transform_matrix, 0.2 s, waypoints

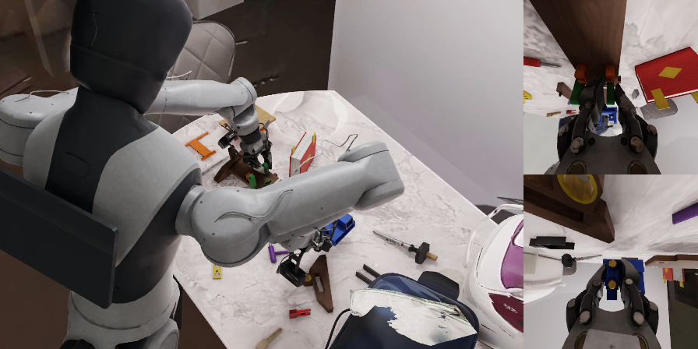R 370 -287 64, 60 -18 -78, 26 97 -3, 19. L 516 -28 72, 5 -35 -94, 96 -25 15, 13. Camera -613 -669 1398, 60 35 -72, 50 -87 0
right matrix: -0.760 0.256 0.597 0.370 0.182 0.966 -0.183 -0.287 -0.624 -0.030 -0.781 0.064; gripper: 0.019
left matrix: 0.286 0.957 0.052 0.516 0.903 -0.250 -0.349 -0.028 -0.321 0.147 -0.936 0.072; gripper: 0.013

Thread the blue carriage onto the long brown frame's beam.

right matrix: -0.762 0.254 0.596 0.372 0.182 0.967 -0.180 -0.279 -0.622 -0.029 -0.783 0.051; gripper: 0.000
left matrix: 0.286 0.957 0.052 0.516 0.903 -0.251 -0.349 -0.028 -0.321 0.147 -0.936 0.073; gripper: 0.000
